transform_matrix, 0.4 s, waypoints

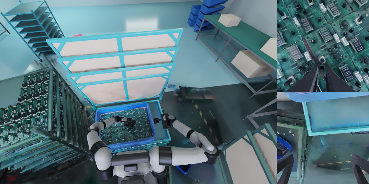R 314 -298 212, 3 -2 -100, 100 0 3, 89. L 389 10 22, -24 -51 -83, -90 43 0, 11. Camera -76 -41 1218, 61 -3 -79, -8 -100 -2
right matrix: 0.005 1.000 0.031 0.314 1.000 -0.005 -0.020 -0.298 -0.020 0.031 -0.999 0.212; gripper: 0.089
left matrix: -0.355 -0.905 -0.236 0.389 -0.749 0.426 -0.507 0.010 0.559 -0.003 -0.829 0.022; gripper: 0.011

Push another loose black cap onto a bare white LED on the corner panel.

right matrix: 0.006 1.000 0.031 0.314 1.000 -0.005 -0.021 -0.298 -0.021 0.031 -0.999 0.212
left matrix: -0.364 -0.900 -0.239 0.388 -0.745 0.435 -0.506 0.010 0.559 -0.006 -0.829 0.018
